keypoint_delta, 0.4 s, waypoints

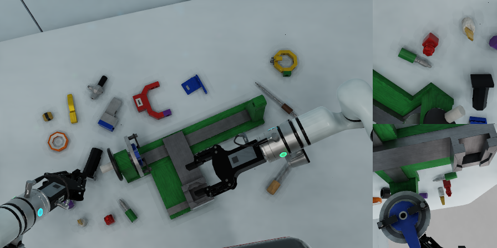R 22 896 143, -89 31 -34, 30 -17 -94, 49. L -219 940 155, 31 81 49, -92 12 38, 9. Camera 1063, 0 96 27, 100 0 0

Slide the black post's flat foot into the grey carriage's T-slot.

R500500500502500496499501504 L505509507440512503511511483
